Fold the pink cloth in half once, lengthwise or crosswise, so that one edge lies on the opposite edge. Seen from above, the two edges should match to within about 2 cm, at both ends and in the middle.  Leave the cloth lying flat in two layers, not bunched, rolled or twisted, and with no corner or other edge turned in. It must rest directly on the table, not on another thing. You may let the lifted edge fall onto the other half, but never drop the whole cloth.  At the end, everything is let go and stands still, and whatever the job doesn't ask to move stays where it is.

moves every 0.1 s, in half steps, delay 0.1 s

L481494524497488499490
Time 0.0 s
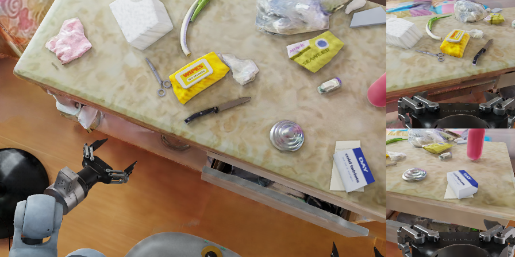C572 R603758255504559580600502493104e540718123 L451753319550558564579500438104e407720179

L464490547495476498490
L468486548497480499493e428470535
L469492543496480501489e382424543
L461502546492476501490
L472504534492482503493
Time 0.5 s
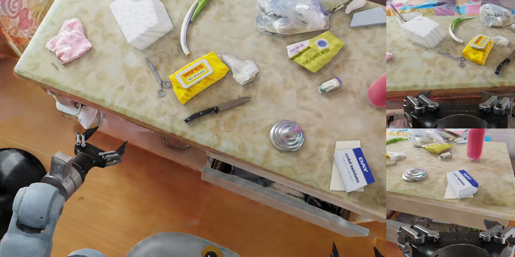C572 R603758255504559580600502493104e540718123 L441750332537560571590495457087e393715188

L467502538494480502488e441462554
L462500548493476498490
L468502540496482499493
L469500543496480499489e469490556
L462502552493474498490e465492572
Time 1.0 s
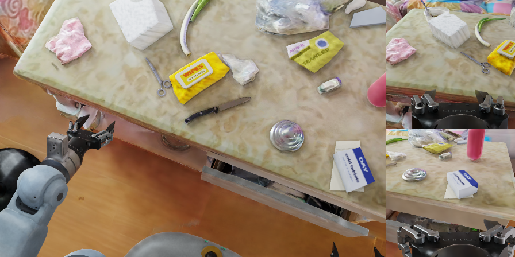C572 R603758255504559580600502493104e540718123 L432751342523564573597492476074e381709203

L468500546496482501493
L468502546496480499488
L462504552495474498490e482500573
L470500547497480499493e473478565
L467506544496480501489
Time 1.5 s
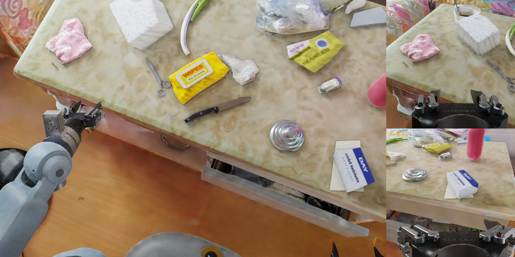C572 R603758255504559580600502493104e540718123 L423751353510567574599491495058e376709218

L459510551494474500490
L470506545496480499493e479468571
L468506548497480499488e472446576
L456516550494474500490
L462512542494478500493
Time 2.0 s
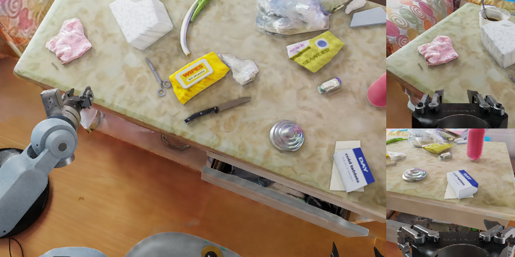C572 R603758255504559580600502493104e540718123 L413754365493571571598490519040e371701237

L465510545496478499495
L460514553494474500500e497452584
L465510545496480501500e498454571
L461510546496478501500
L458522549493472498500
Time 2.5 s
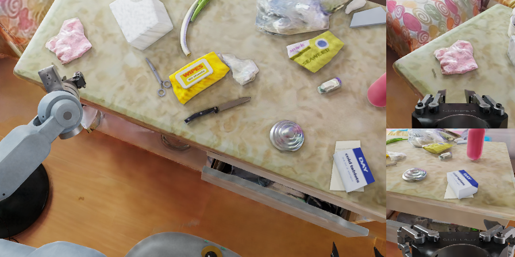C572 R603758255504559580600502493104e540718123 L405757375481574564592490539036e372696255

L461510546496478501500
L467512544496480499500
L467518544495478498500
L470514545497478497500
L482508528499486498500
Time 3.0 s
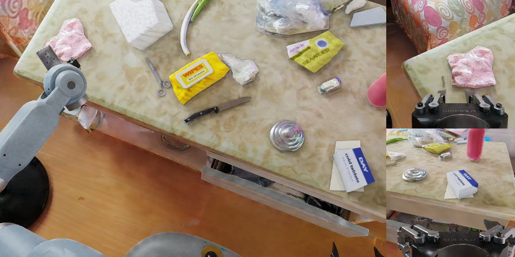C572 R603758255504559580600502493104e540718123 L396761386469577556582492556036e378703267

L484508521499490498500
L483510519497488499500
L483510519496488501500
L487508517498492501500e513500523
L490508514497494499500e507492519
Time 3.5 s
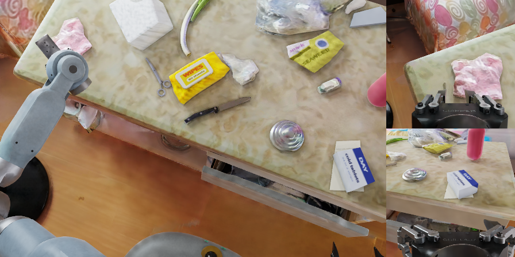C572 R603758255504559580600502493104e540718123 L393763391465578552577493564036e384708272

L489504510498494501500
L493504509
L495506508500496500500
L493506509499494498500
L492506507497494499500
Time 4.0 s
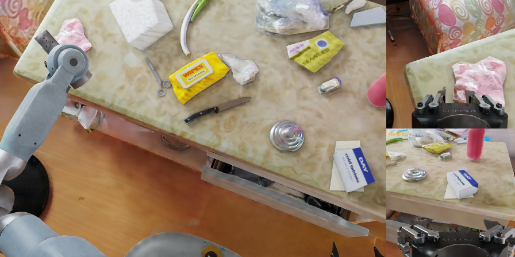C572 R603758255504559580600502493104e540718123 L391764393463578550574493567036e386708275

L493502505e500486511
Le494484506
hold
hold
hold
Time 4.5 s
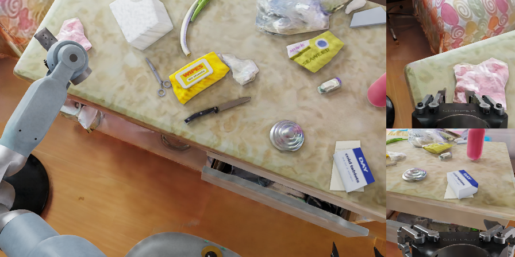C572 R603758255504559580600502493104e540718123 L390764393462579548573494568036e387707277

L499504503
L498508505
L498510505
L497508503
L498508505
L498508505
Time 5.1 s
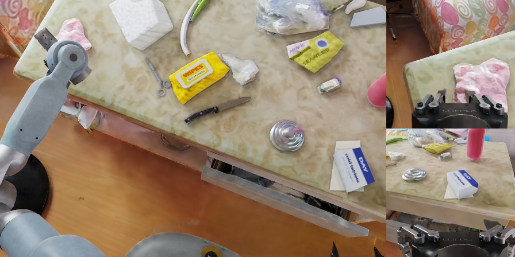C572 R603758255504559580600502493104e540718123 L389766395462579548573494568036e387707278

L498510505500498500500e498488505
L497508503e496486506
L493506505
L494508506
L496510506
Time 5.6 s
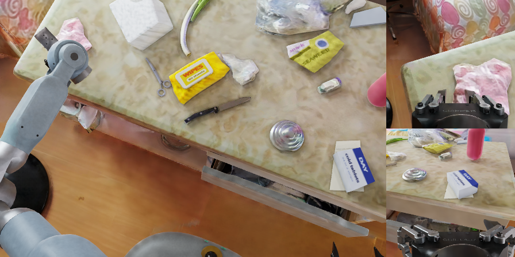C572 R603758255504559580600502493104e540718123 L388768396461579548572493569036e387706279

L497508503
L497508503
L498508505
L498510505
L498508505e497492503
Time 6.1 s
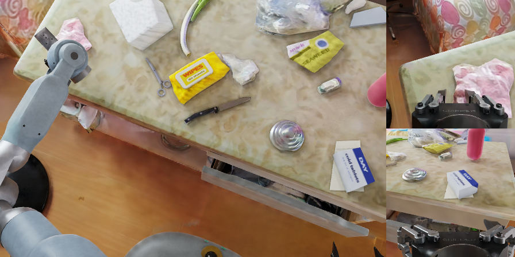C572 R603758255504559580600502493104e540718123 L387770397461579548572493569036e388707279

L497508503e496492501
L494508502
L494510502
L496514501
L500500500
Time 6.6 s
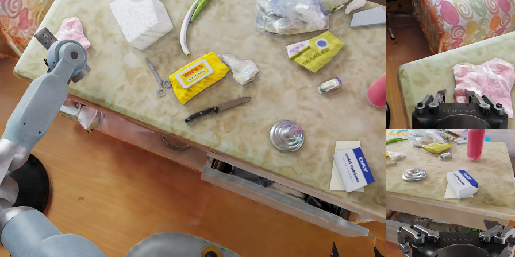C572 R603758255504559580600502493104e540718123 L386771399461578549572493569036e388706280

L500500500
hold
hold
L502500499500500500464
L502498499500500500464
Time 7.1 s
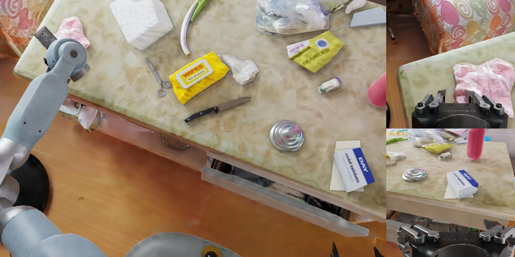C572 R603758255504559580600502493104e540718123 L386771399461579548572493569024e389706280

L499498498500500500476
L499498498500500500492
L499498498500500500492
L499500498500500500492
hold
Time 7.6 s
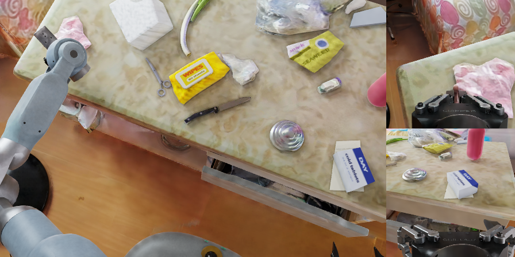C572 R603758255504559580600502493104e540718123 L386771399462579548572493569009e388706281

L500490500
L503480501
L505472507
L506468511
L509468512501500502492
L511468513
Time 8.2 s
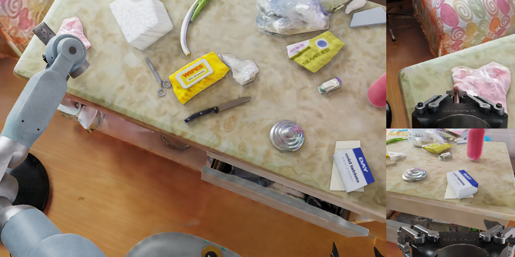C572 R603758255504559580600502493104e540718123 L387765399461579548572494569009e389705282

L516470513
L516470513
L516470515
L517472517
L518476519e513488523
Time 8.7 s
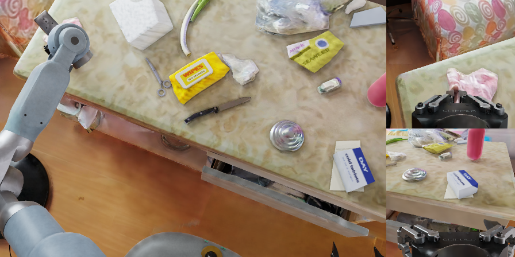C572 R603758255504559580600502493104e540718123 L391758403461578548572494569009e392705286

L518478521e513486525
L518478521
L521480522
L523486523498500501492
L522488524
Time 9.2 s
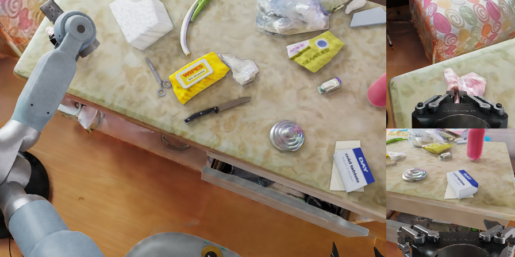C572 R603758255504559580600502493104e540718123 L396754408460579548572495569009e396703291

L523494523
L522498524e522488524
L523504523e522488524
L522504524
L523508523
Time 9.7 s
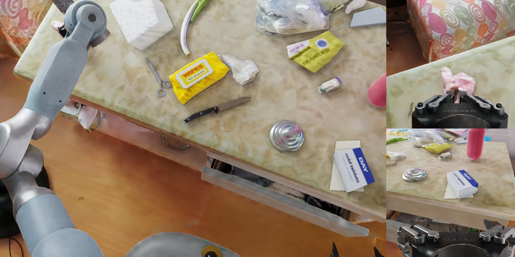C572 R603758255504559580600502493104e540718123 L402754414460579547572495569009e403703297

L521510522
L518510521499500503492
L518512519
L518514519
L514514516e516490515
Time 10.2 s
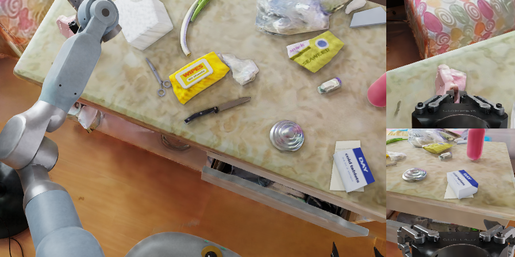C572 R603758255504559580600502493104e540718123 L407757419459578547573496569009e410703301

L512514515e513490512
L509510514
L505508509
L504506505
L504506505
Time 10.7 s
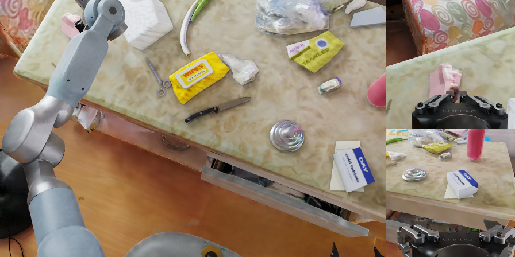C572 R603758255504559580600502493104e540718123 L409760421459579547572497569009e413703304

L506508506
L504506505
L504506505
L504506505
L504506505
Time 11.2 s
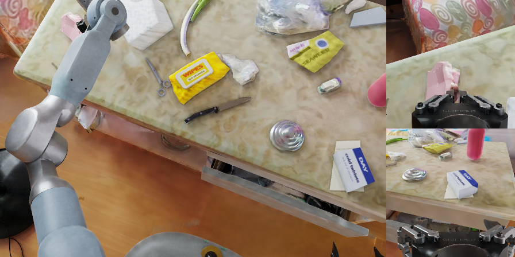C572 R603758255504559580600502493104e540718123 L410762422459579547572496569009e415703304

L501502504
hold
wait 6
L506502504497500503522
L510504509493500505522
L512510510491500505517
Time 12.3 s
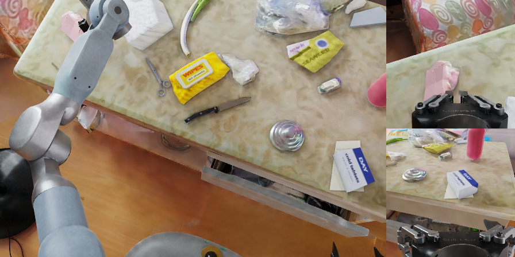C572 R603758255504559580600502493104e540718123 L412763424458579545573499568025e418703306

L505512509492500507505
L505512507492500507500
L505510507494498506500
L502500506494498506500
L501494504493500505500
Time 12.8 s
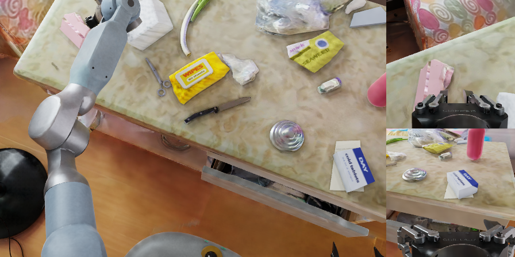C572 R603758255504559580600502493104e540718123 L415765426453579540573508568029e428701311

L499486503
L499482503
L503480501
L503480503
L505480502
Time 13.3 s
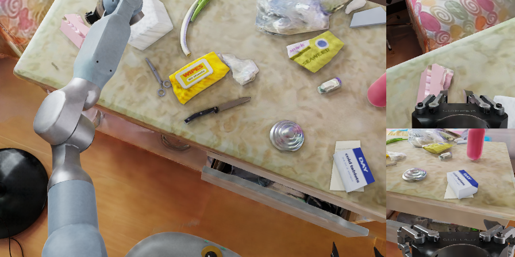C572 R603758255504559580600502493104e540718123 L415760427453579539572509568029e430698312

L505480502e495482504
L508476499503500497500e484484502
L502468499
L508474482504500499511
L518482472505500496511
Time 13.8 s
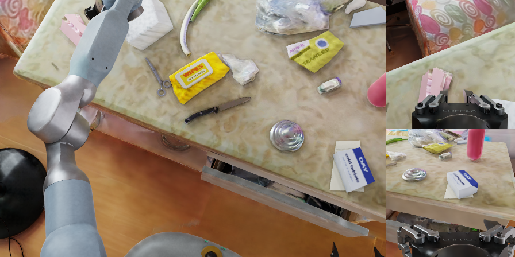C572 R603758255504559580600502493104e540718123 L417754426453579541572507569032e427696312

L513488472503502497507
L513490476501502497500
L510490481
L507492485501500497500e474490493
L506496487e475488494
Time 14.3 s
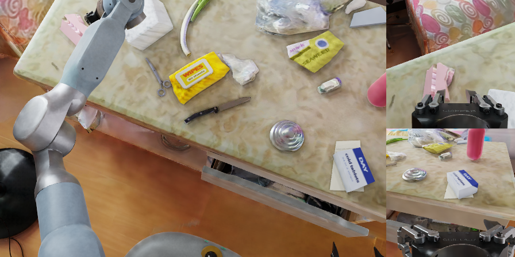C572 R603758255504559580600502493104e540718123 L420752420456579542572503569039e419698309

L498492490
L505494490502502499500
L502494489
L502498487
L504498492
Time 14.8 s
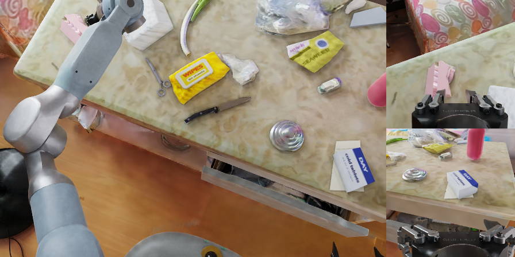C572 R603758255504559580600502493104e540718123 L420750418456579544573503568039e416696308

L501500496e489486500
Le492486501
L496496499
hold
hold
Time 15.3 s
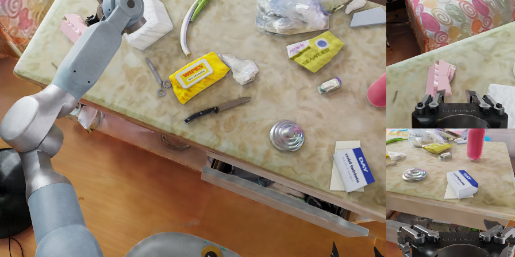C572 R603758255504559580600502493104e540718123 L420750417456579544573503568039e414695308

hold
hold
hold
hold
hold
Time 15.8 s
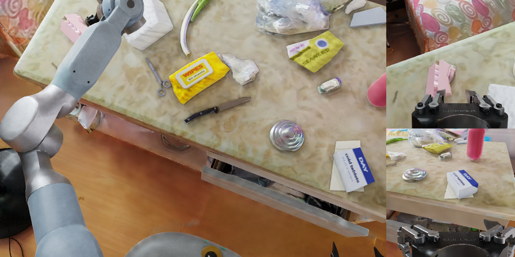C572 R603758255504559580600502493104e540718123 L420750417456579543573502568039e414695308

hold
hold
hold
hold
hold
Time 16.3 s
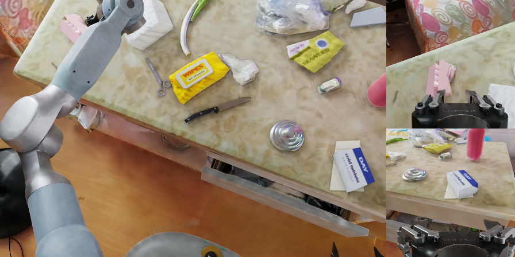C572 R603758255504559580600502493104e540718123 L420750417456579543573503568039e414695308

hold
hold
hold
hold
hold
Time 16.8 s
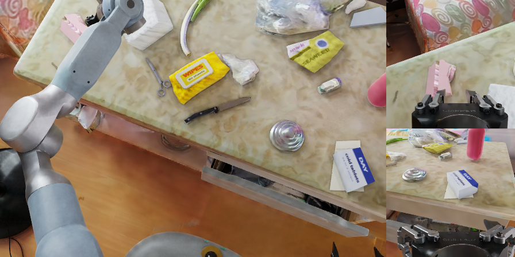C572 R603758255504559580600502493104e540718123 L420750417456579543573503568039e414695308

done
